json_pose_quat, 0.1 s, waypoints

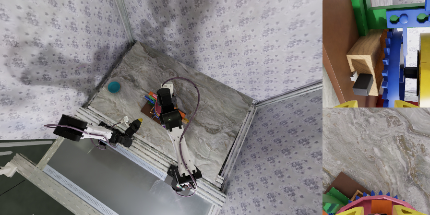R 385 47 266, 61 34 -71, 50 -86 2, 19. L 189 132 78, 96 -17 -24, 22 -13 97, 24. Camera 168 -44 942, 20 11 -97, 50 -87 0
{"right": {"position": [0.385, 0.047, 0.266], "rotation": [0.090, -0.892, -0.245, -0.368], "gripper": 0.019}, "left": {"position": [0.189, 0.132, 0.078], "rotation": [0.453, 0.625, 0.480, 0.418], "gripper": 0.024}}

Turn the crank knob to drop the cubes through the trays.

{"right": {"position": [0.389, 0.044, 0.265], "rotation": [0.104, -0.890, -0.254, -0.365], "gripper": 0.017}, "left": {"position": [0.189, 0.132, 0.077], "rotation": [0.456, 0.620, 0.482, 0.418], "gripper": 0.023}}
